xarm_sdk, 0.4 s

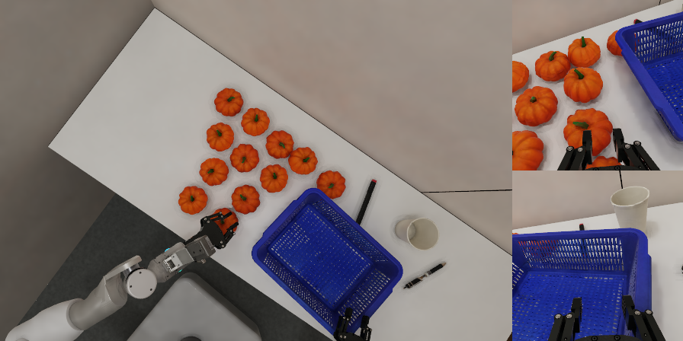R 493 -193 136, 89 27 -36, 19 -95 -23, 43. L 480 203 125, 84 -25 -47, -32 -95 -6, 24. Camera 566 191 1012, 6 5 -100, 63 -78 0
right.set_servo_cartesian([492.9, -192.7, 135.8, -147.9, -64.8, -18.1])
right.set_gripper_position(509)
left.set_servo_cartesian([479.8, 203.2, 124.7, -172.9, -61.5, -24.7])
left.set_gripper_position(283)

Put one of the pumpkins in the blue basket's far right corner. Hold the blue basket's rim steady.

right.set_servo_cartesian([482.1, -207.2, 138.9, -147.0, -55.8, -23.3])
right.set_gripper_position(506)
left.set_servo_cartesian([451.7, 262.8, 122.4, -177.8, -50.1, -14.3])
left.set_gripper_position(281)
